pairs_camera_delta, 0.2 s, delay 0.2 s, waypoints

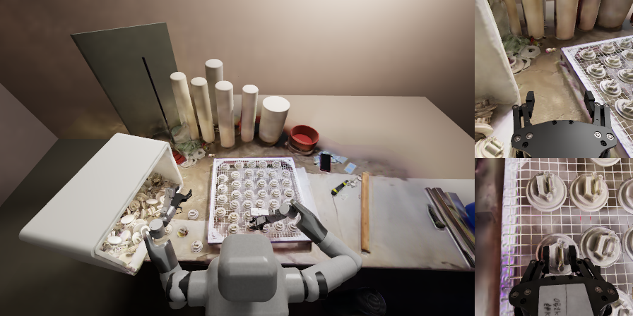R 86 384 1060, -68 47 56, -2 -78 63, 26. L -305 184 1048, 25 -58 78, 97 21 -15, 70. Camera 1158, 1 -63 -78

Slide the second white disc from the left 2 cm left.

R: position x=+0 y=-3 z=-3 rotation rx=-0.2 ry=+0.0 rz=+0.1 grip=-12
